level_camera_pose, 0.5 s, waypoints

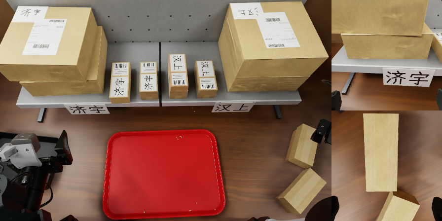R 494 600 200, 13 97 19, 88 -3 -48, 92. L -311 531 193, -10 20 97, 100 0 10, 93. Camera 784, 1 89 46, 100 -1 0
R624650300513597519588497452092 L422633298490520597600500510093

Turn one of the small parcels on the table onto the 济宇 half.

R623649301511597522588501453093
